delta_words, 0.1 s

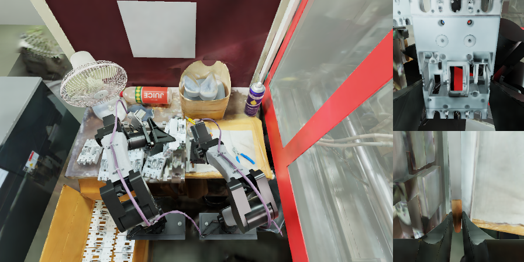R 9 870 337, -24 91 33, 97 25 2, 11. L -87 707 342, 83 37 42, 39 -92 3, 73. Camera 921, 2 87 49, 100 -2 0

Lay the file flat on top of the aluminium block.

R right 3 down 8 near 4 tipnear 1 tipright 1 close 3 L right 4 up 6 away 1 tipaway 1 tipright 3 close 42
